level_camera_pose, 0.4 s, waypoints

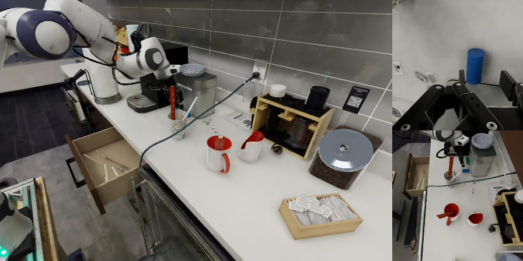R -88 449 912, 36 93 -4, -59 26 76, 48. Camera 722, 0 55 83, 100 -1 0
R478612478536593496441526576048

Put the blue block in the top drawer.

R484626478536593496439527575048
